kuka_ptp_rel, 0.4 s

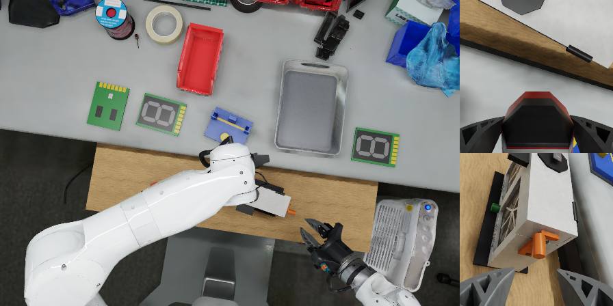R joints -72 36 35 -135 35 -22 12, 304 -208 45, 46 60 -65, 87 -16 47, 29. L joints -37 -74 32 -87 -26 -15 -67, 459 6 100, 15 -7 -99, -28 95 -11, 46. Camera 419 25 1004, 6 1 -100, 15 -99 0

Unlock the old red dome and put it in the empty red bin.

R: GRIP(28.3)
L: PTP_REL {A1 3.09, A2 3.22, A3 3.15, A4 12.66, A5 -3.49, A6 12.59, A7 2.93}
L: GRIP(0.0)
